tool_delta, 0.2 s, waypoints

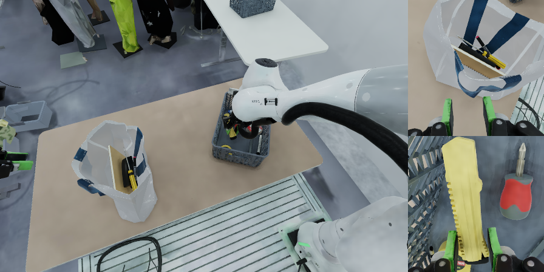R 119 712 448, -19 98 -6, 97 20 14, 30. L -455 435 187, 47 81 36, 77 -17 -62, 33. Camera 774, -1 86 51, 100 1 0

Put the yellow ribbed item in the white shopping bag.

R495489442500500500470 L501500500500500500501
